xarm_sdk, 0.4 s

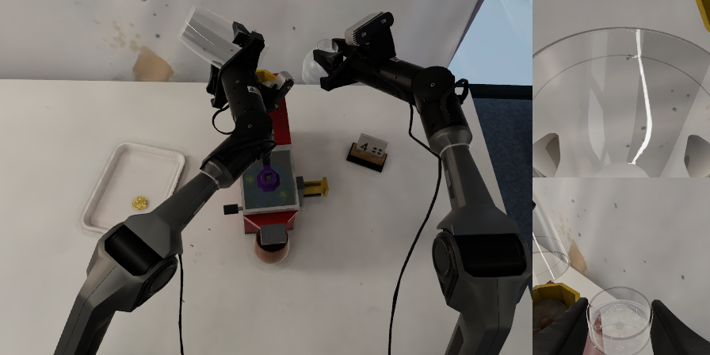R 579 -130 322, 71 63 -30, 66 -75 -1, 39. L 592 57 309, 96 27 -7, -20 50 -84, 85. Camera -5 -18 854, 50 0 -86, 2 -100 1
right.set_servo_cartesian([578.8, -130.3, 321.8, -178.1, -72.5, 39.7])
right.set_gripper_position(336)
left.set_servo_cartesian([592.4, 56.9, 308.7, -94.9, 32.3, -77.0])
left.set_gripper_position(727)

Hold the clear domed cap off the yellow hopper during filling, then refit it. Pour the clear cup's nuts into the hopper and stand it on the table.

right.set_servo_cartesian([578.7, -130.4, 321.7, -178.1, -72.5, 39.7])
right.set_gripper_position(280)
left.set_servo_cartesian([592.4, 59.9, 304.2, -95.0, 33.8, -76.0])
left.set_gripper_position(596)
